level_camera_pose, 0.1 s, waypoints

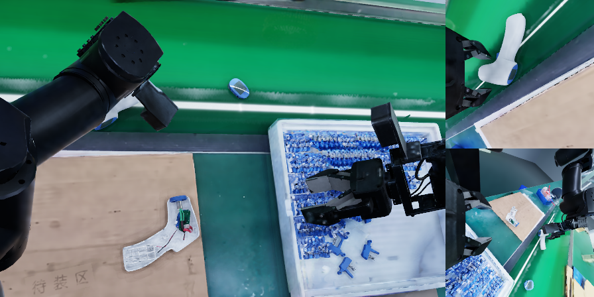R 381 693 189, -70 71 -7, 40 48 78, 68. L 8 846 380, -31 95 0, -48 -16 -86, 70. Camera 856, 30 89 34, 95 -32 0
R595673297430571493540548578068 L502711345469595500452484414070

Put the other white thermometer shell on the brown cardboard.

R595673297429570492540549578068 L502712345469595500452485413029
